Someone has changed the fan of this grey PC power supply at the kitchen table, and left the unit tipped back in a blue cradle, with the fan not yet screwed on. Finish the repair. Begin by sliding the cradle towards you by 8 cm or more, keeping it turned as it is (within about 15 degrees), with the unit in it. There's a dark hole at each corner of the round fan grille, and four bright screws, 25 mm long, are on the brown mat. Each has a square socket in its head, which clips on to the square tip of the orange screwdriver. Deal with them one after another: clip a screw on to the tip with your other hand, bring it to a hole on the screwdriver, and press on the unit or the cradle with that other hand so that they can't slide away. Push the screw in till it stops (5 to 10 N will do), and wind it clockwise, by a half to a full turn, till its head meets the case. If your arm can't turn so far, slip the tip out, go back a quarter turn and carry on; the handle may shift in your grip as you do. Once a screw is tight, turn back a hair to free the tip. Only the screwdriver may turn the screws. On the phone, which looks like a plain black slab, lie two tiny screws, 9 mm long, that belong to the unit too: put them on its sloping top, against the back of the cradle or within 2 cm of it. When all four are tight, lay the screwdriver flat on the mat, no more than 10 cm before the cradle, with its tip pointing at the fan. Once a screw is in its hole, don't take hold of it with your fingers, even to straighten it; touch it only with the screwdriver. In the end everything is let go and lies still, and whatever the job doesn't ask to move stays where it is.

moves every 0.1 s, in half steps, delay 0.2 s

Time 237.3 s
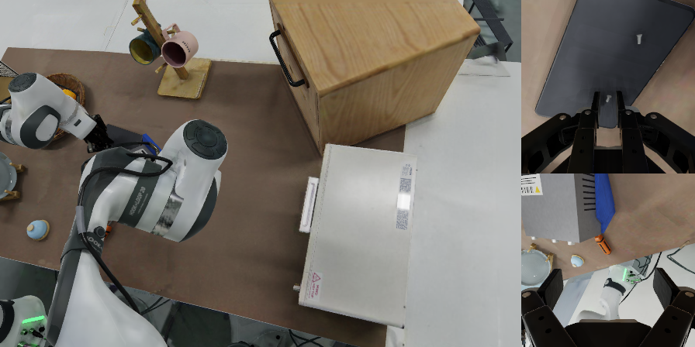C567 R403673311436577499545537418087e443598194 L330729380501600500510500401006e288614279

L498504496
L498504496
L498504496
L498504496
L498504496
L498504496
L498504496
L498478496
L498452496
L507416495499496503497
L517378495498490501497
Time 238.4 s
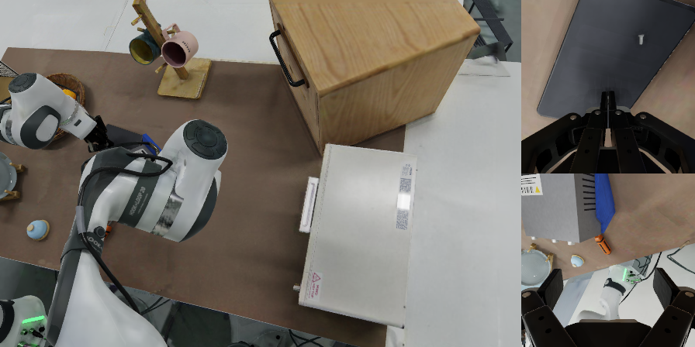C567 R403673311436577499545537418087e443598194 L330729380500600500509500400004e288614279

L542346496500478500497
L556330494501468497497
L542366496502472499497
L546374492500470500497
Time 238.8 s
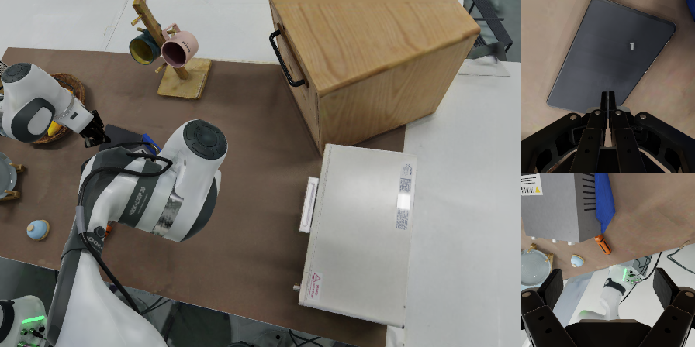C567 R403673311436577499545537418087e443598194 L335716380500600499515499401004e287613277

L553378491499464503497
L574378480501456502497
L594378472502452504497
L594404461502456504497
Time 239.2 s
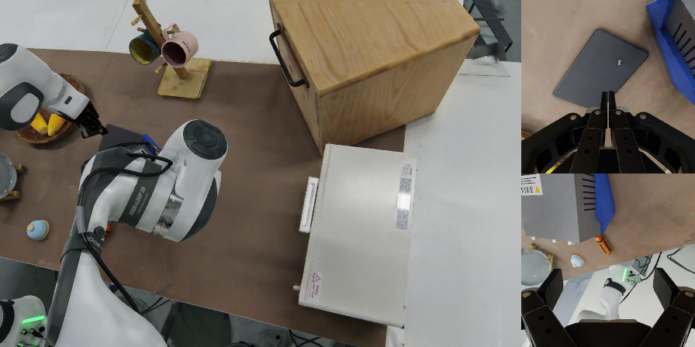C567 R403673311436577499545537418087e443598194 L344701377501600499530499405004e287611274

L589432459502460504497
L579454461502464504497
L572472460502466504497
L571480458502466504497
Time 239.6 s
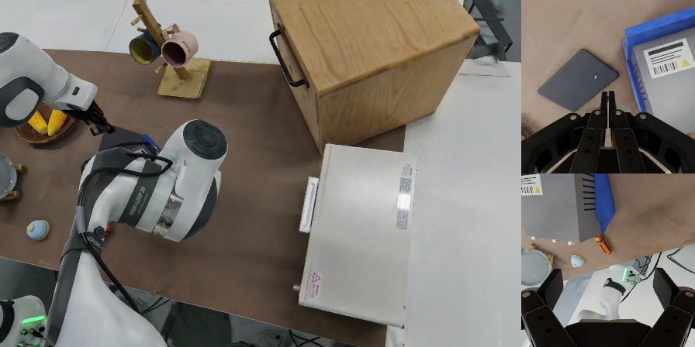C567 R403673311436577499545537418087e443598194 L359692370501600499548499412004e290612272

L573482453501468502497
L573492453501468502497
L572500455503470501497
L558500468502474499497
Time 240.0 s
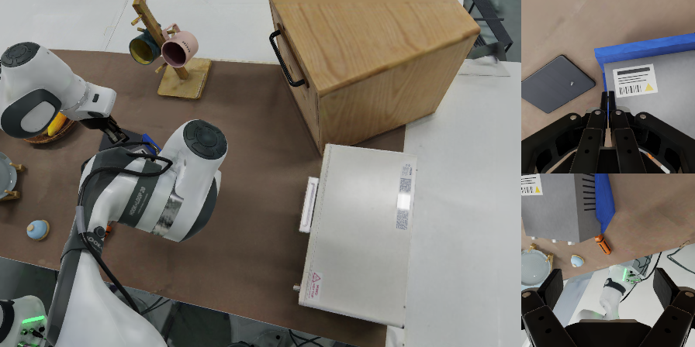C567 R403673311436577499545537418087e443598194 L370694362500600499560499420004e294613270

L541514485504482498497
L529522503503488497497
L520524511505490496497
L515512511504492494497
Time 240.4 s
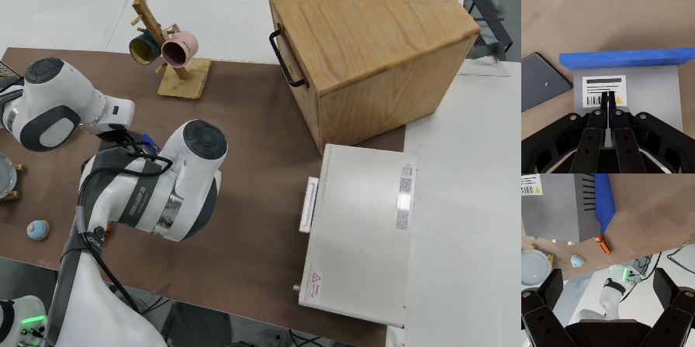C567 R403673311436577499545537418087e443598194 L377699356498600499566500425004e297615269

L514508507501492493497
L513502505501494493497
L513500505501494493497
L513498505503494492497
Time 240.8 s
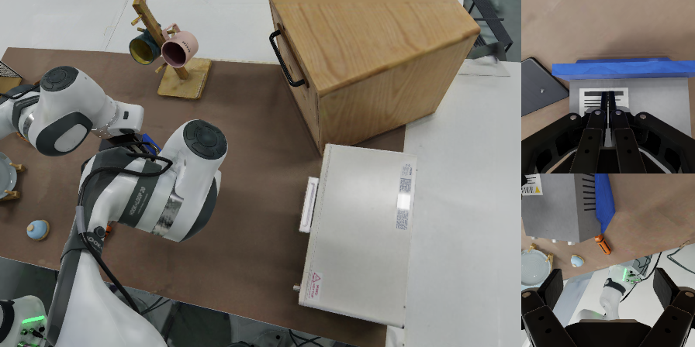C567 R403673311436577499545537418087e443598194 L377705357497600499567502425004e299617270

L515492505503494490497
L512490504501494491497
L512492502501494493497
L510496503501494493497
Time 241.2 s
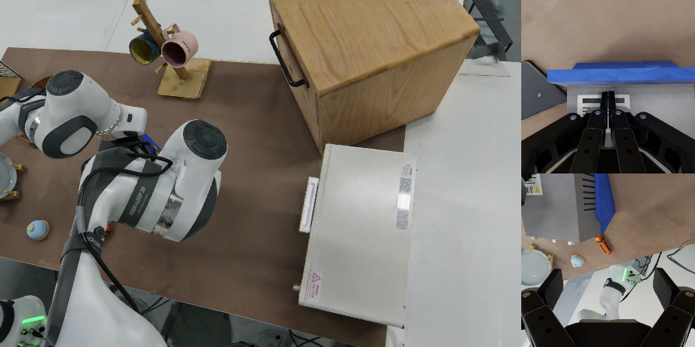C567 R403673311436577499545537418087e443598194 L378708357497600500567502426004e300618270

L509500501501494493497e490494506
L509500501500494494497
L504498498500494496497
L499494498
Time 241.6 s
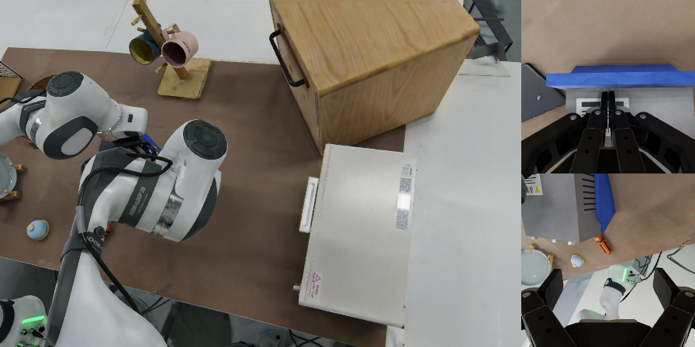C567 R403673311436577499545537418087e443598194 L379709358499600500567501426004e300618271

L498494496
L497494497
L497494497
L497494497
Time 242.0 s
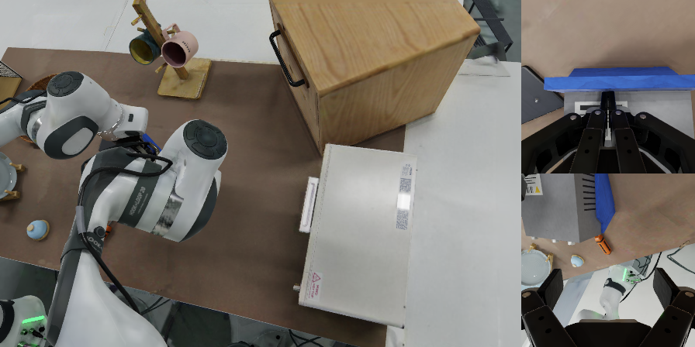C567 R403673311436577499545536418087e443598194 L379709358499600500567501426004e300618271

L497492497
L497492497
L497492497
L497492497
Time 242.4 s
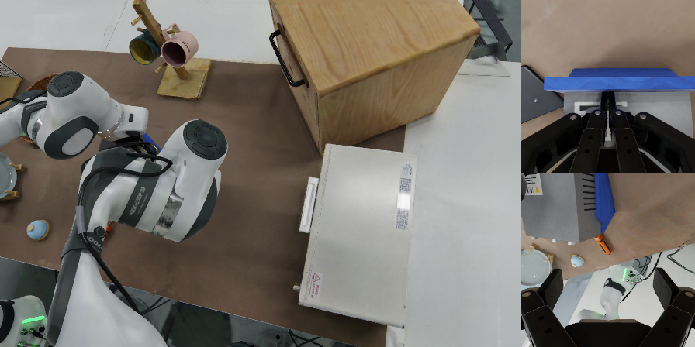C567 R403673311436577499545537418087e443598194 L379709358499600500568501427004e299618271

L497492497
L497492497
L497494497
L497494499
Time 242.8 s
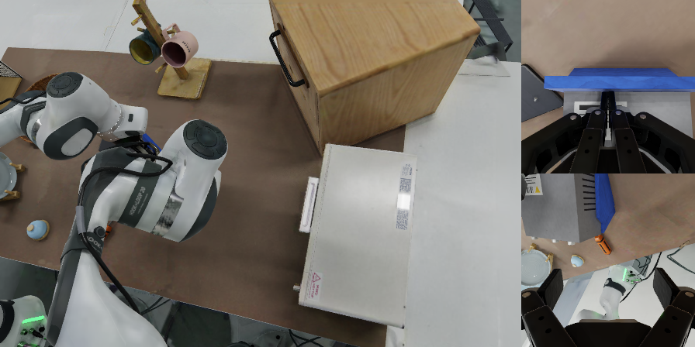C567 R403673311436577499545536418087e443598194 L379709358500600501569501427004e299617271

L498496501
hold
hold
hold
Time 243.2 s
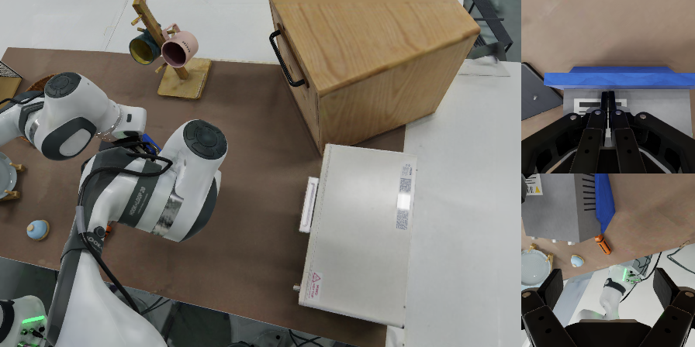C567 R403673311436577499545536418087e443598194 L379708357500600500569500427004e298617271

L501498502500500500514
L501498502500500500514
L501498502500500500514
hold
hold
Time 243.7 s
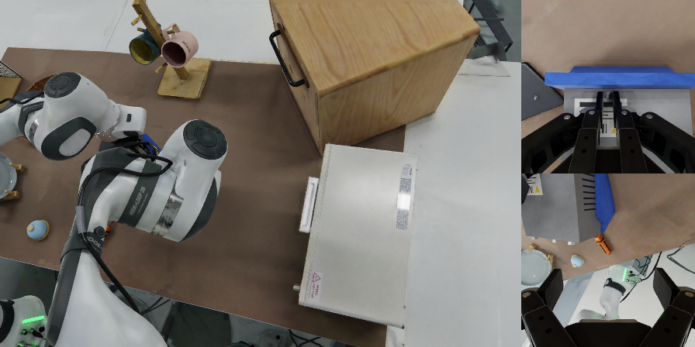C567 R403673311436577499545536418087e443598194 L379708358500600500569500427018e298617271

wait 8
L503486501
L503474501
L507454512
L512438525
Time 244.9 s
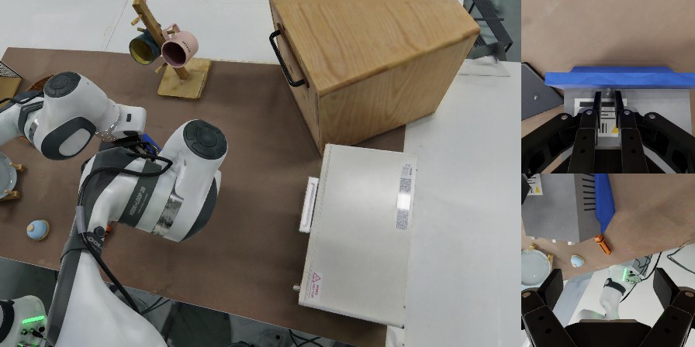C567 R403673311436577499545536418087e443598194 L379707358500600500569500427018e298617271

L491444547500510500500
L471458566500520500500
L456478577501528502500
L441498578499532503500
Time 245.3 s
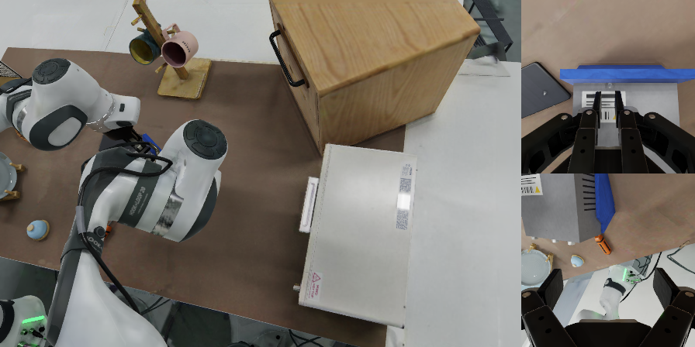C567 R403673311436577499545536418087e443598194 L378698361501600500567500426018e297617273

L438510575499536503500
L436516572499538503500
L458516550500530500500
L456528535500530500500
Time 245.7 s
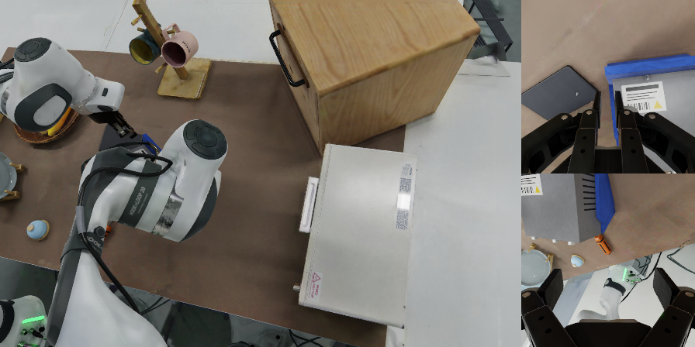C567 R403673311436577499545536418087e443598194 L367696372500600500555500417018e295617276

L451540522500534500500
L437552520500536500500
L450544516502528499500
L448550511503528497500
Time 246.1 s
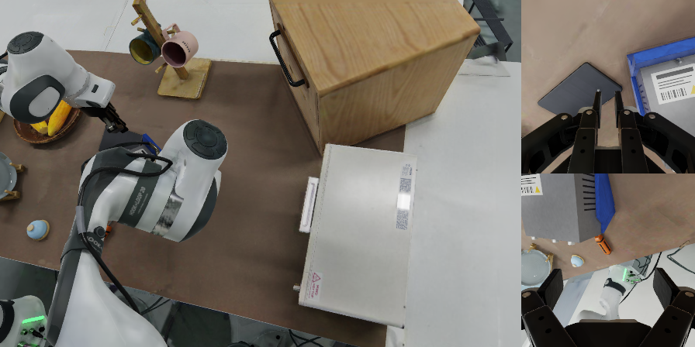C567 R403673311436577499545536418087e443598194 L359700377499600499543499410018e293617278

L451550503503530497500
L454552497503530497500
L457548496503528497500
L468536496505522496500
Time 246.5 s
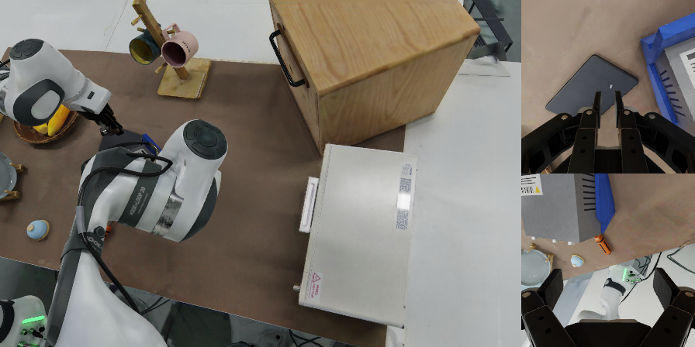C567 R403673311436577499545536418087e443598194 L352707379498600498533498406018e292616279

L481532497505518496500
L490528497505516496500
L495528498505516496500
L497528499505514496500
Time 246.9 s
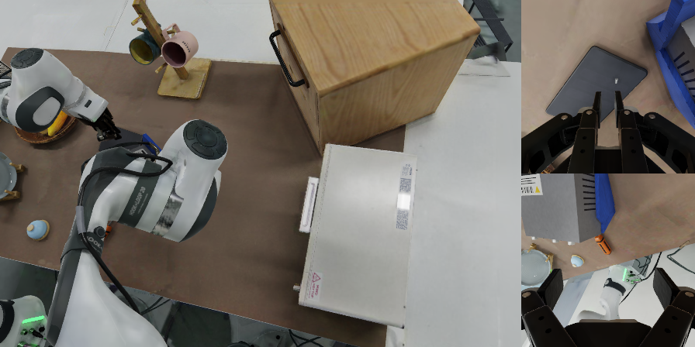C567 R403673311436577499545536418087e443598194 L348712378499600498526498403018e290615279

L498526501505512496500
L498526501503512497500
L499526503503512497500
L498524505503512497500
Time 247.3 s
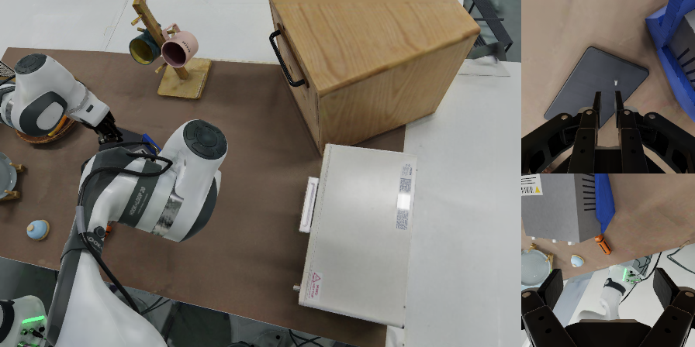C567 R403673311436577499545536418087e443598194 L347715378499600498522498402018e290615279

L500520506505510496500
L501516508506508498500
L501512508506506498500
L503510507504506498500
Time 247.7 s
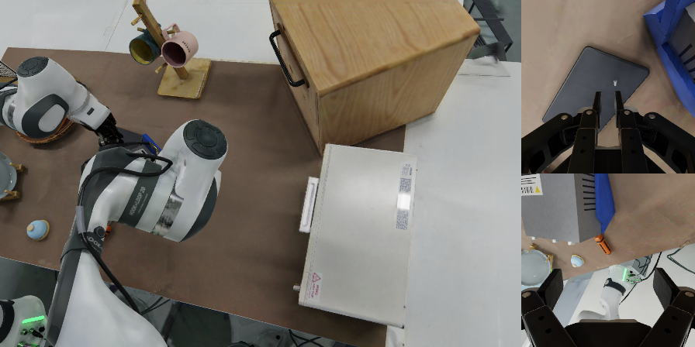C567 R403673311436577499545536418087e443598194 L347717377499600498519498402018e290615279

L501510508504506498500
L500510506
L500508504
L499506503
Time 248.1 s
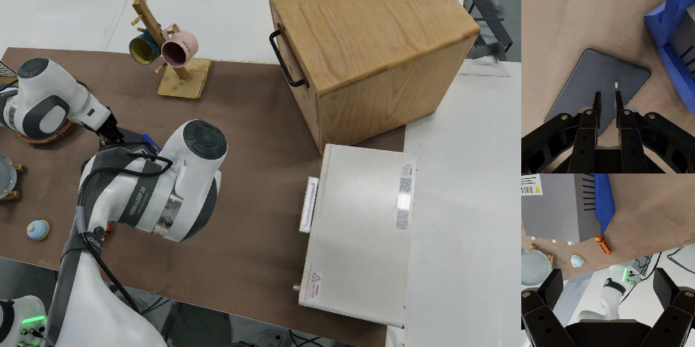C567 R403673311436577499545536418087e443598194 L347718378499600499517499401018e290615279

hold
hold
hold
hold
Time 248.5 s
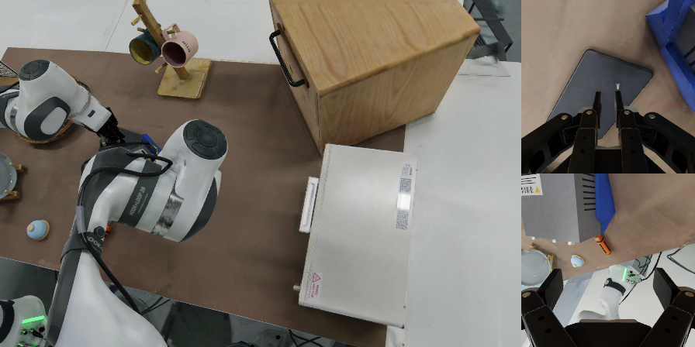C567 R403673311436577499545536418087e443598194 L347719378500600500516500401018e290615279

L500514494500496500500
L497528488
L497528488
L498530484500494500500
L499528483500492500500
L501528482499492498500
L502520484499492498500
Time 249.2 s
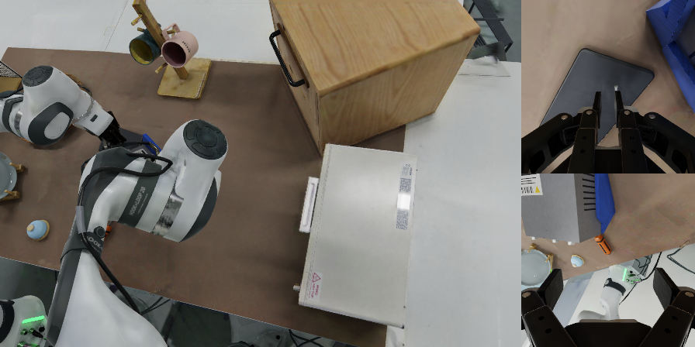C567 R403673311436577499545536418087e443598194 L346723377499600500516500401018e290615279

L504518488499492498500
L505516491499492498500
L506514493499492498500
L508516494499492498500
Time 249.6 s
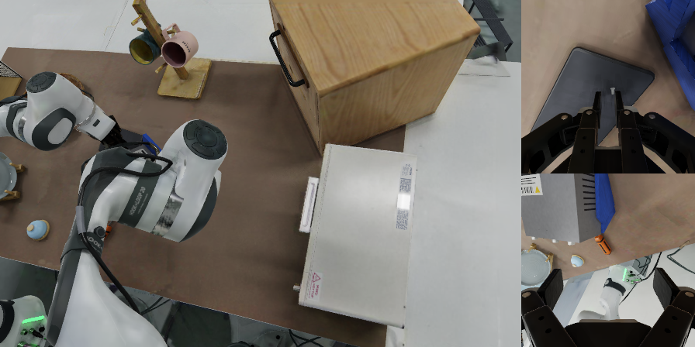C567 R403673311436577499545536418087e443598194 L345726375499600500516500401018e291616279

L508520494499492498500
L508518494499492498500
L508514494499492498500
L509508496499492498500
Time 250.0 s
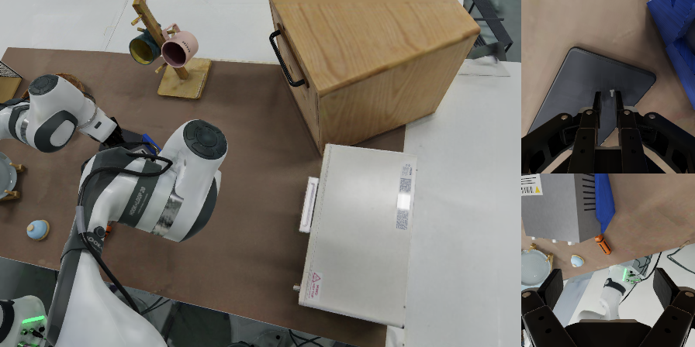C567 R403673311436577499545536418087e443598194 L345729375499600500516500401018e291616279

L509504496499492498500
L509502496498492496500
L509502496498492496500
L509502496499492498500
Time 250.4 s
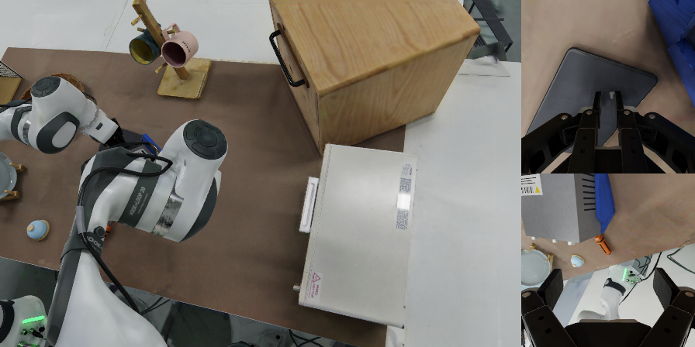C567 R403673311436577499545536418087e443598194 L345729375499600500517500401018e291616279

L506502498
L504502498
hold
hold
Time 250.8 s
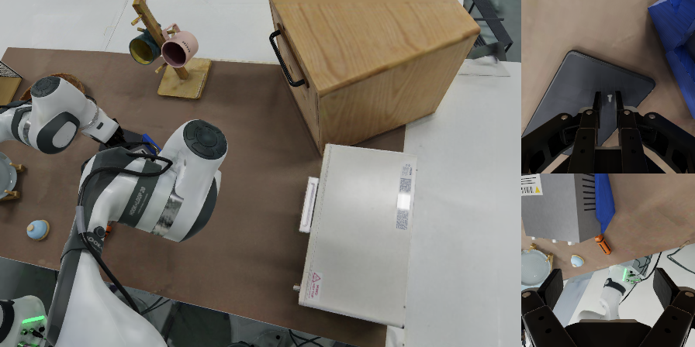C567 R403673311436577499545536418087e443598194 L347729375500600500520500402018e291616279

hold
hold
hold
hold
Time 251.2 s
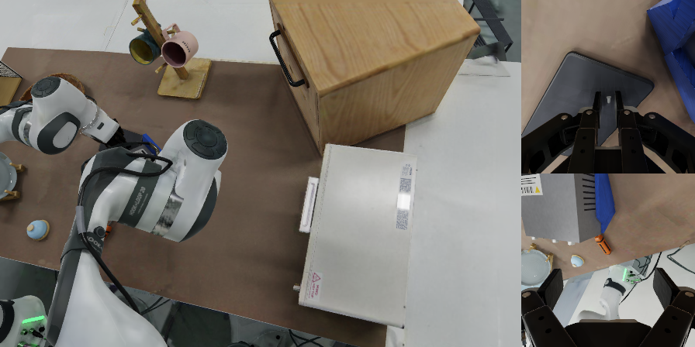C567 R403673311436577499545536418087e443598194 L347729374500600500520500402018e292616279

hold
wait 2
L498502501500500500483
L498502501500500500483
L498502501500500500483
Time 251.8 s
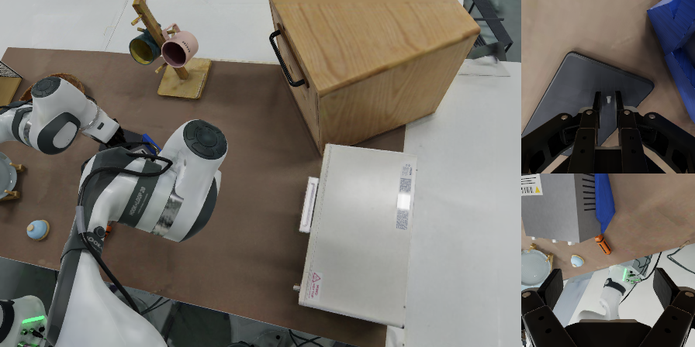C567 R403673311436577499545536418087e443598194 L347729374500600500520500402018e292616279

hold
hold
hold
hold
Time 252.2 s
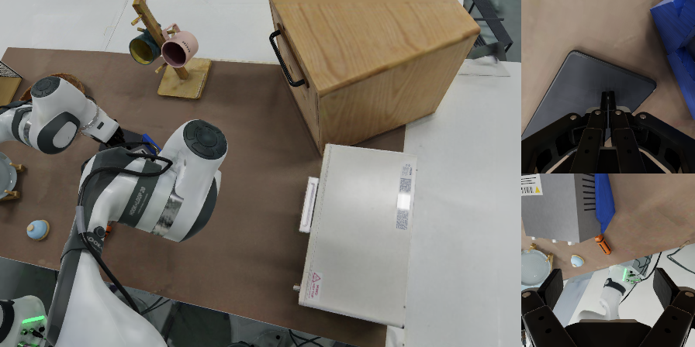C567 R403673311436577499545536418087e443598194 L346729375500600500521500402004e292616279

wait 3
L501474497
L501446497
L509406496500498500497
L515368494500492500497
L524336490498480501497
L531322487499472503497
L544324480500464504497
